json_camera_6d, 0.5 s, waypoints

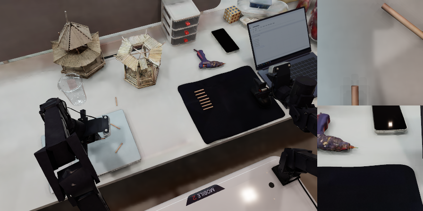R 396 -102 933, -32 -56 76, 94 -29 18, 58. L -218 118 883, 40 34 85, 16 89 -43, 3. Camera 872, 0 -53 -85
{"right": {"position": [0.396, -0.102, 0.933], "rotation": [-0.114, -0.774, -0.622, 0.941, -0.285, 0.182], "gripper": 0.058}, "left": {"position": [-0.218, 0.118, 0.883], "rotation": [0.901, -0.314, -0.301, 0.164, 0.886, -0.434], "gripper": 0.003}}

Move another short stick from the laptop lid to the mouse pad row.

{"right": {"position": [0.396, -0.102, 0.933], "rotation": [-0.115, -0.774, -0.622, 0.941, -0.286, 0.181], "gripper": 0.058}, "left": {"position": [-0.027, 0.061, 0.906], "rotation": [0.887, -0.383, -0.257, 0.250, 0.868, -0.430], "gripper": 0.000}}
